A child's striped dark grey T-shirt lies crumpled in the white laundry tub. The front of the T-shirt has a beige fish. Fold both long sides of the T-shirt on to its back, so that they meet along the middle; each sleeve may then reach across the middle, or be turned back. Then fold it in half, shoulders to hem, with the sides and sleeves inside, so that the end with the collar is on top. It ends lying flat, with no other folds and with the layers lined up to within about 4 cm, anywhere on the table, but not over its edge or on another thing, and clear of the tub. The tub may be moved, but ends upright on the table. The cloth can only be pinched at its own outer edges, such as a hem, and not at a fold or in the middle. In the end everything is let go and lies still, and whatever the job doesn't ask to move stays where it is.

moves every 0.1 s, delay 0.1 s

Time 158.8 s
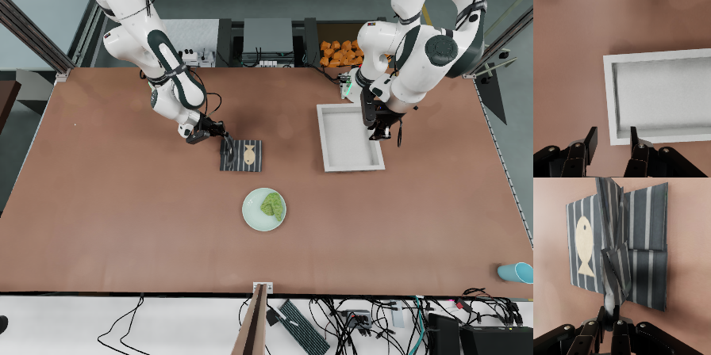C570 R452745393560580502420561500012e382599450 L596683361500600500503500600040e629595475

R497505500498500491490
R495506500499500492490
R494506500499500492490
R493507501499500493490
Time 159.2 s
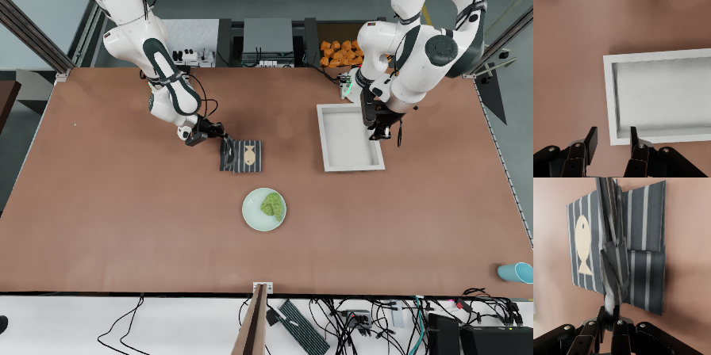C570 R451747392565576502424565500012e382600447 L596683361500600500503500600040e629595475

R493508502499500493490
R494509502499501493490
R496506502498501494490
R499502501498501495490
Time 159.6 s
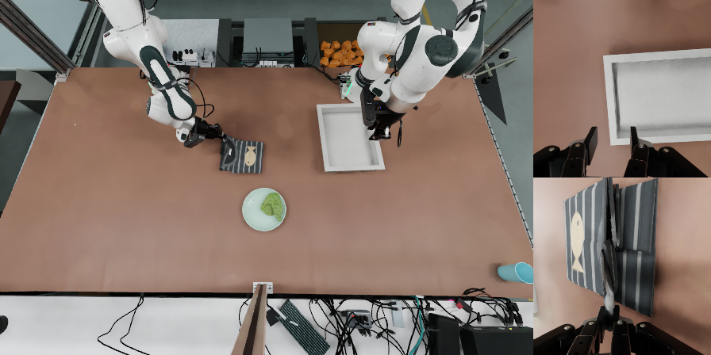C570 R449750393568574503426568500012e383601445 L596683361500600500503500600040e629595475

R501498500498500496490
R502495499498500496490
R503493498498501496490
R503493498498501496490
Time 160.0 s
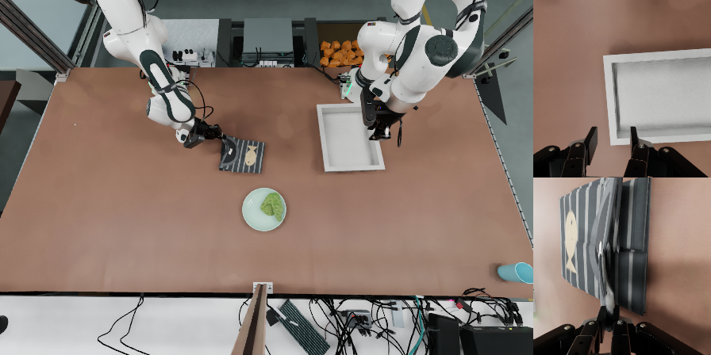C570 R449751393568573503427568500012e383601443 L596683361500600500503500600040e629595475

R502494498498501496490
R500495499498500497490
R499496500
R499497501
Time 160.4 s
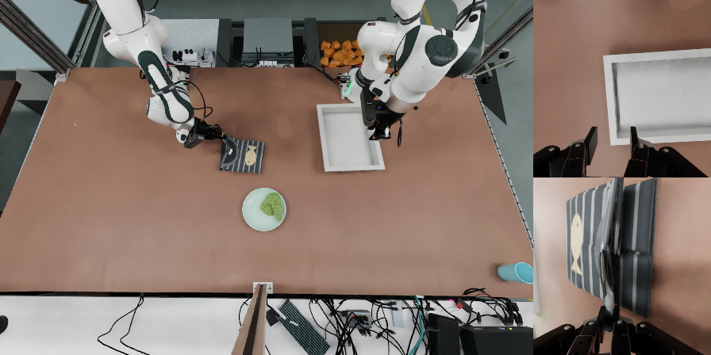C570 R449750393570571502429570499012e383601443 L596683361500600500503500600040e629595475

R499497502
R500497502
R500497502
R500497501
